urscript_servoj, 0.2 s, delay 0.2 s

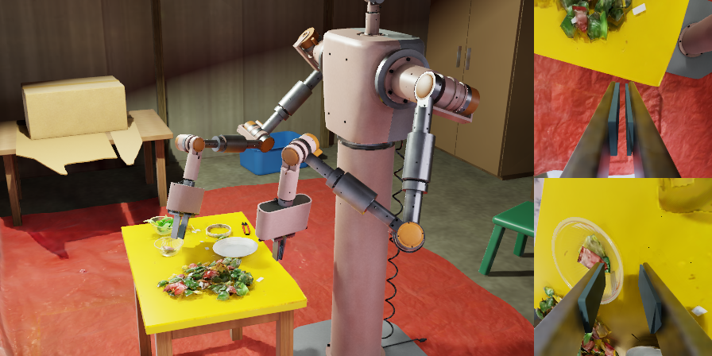R joints 136 -90 -115 -58 25 78 71, 589 -114 43, 31 26 -91, -70 -59 -41, 29. L joints -111 -66 126 -120 -41 109 26, 417 314 149, 5 -20 -98, -97 -23 0, 4. Camera 938 1682 893, -32 -88 -34, -94 34 0
servoj([2.3802, -1.5782, -2.0001, -1.0129, 0.4408, 1.3685, 1.2448]) # right
rq_move(161) # right
servoj([-1.9313, -1.1598, 2.1919, -2.0955, -0.7240, 1.8955, 0.4457]) # left
rq_move(242) # left

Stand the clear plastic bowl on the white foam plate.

servoj([2.3886, -1.5936, -2.0067, -0.9385, 0.4403, 1.3096, 1.2292]) # right
rq_move(180) # right
rq_move(244) # left
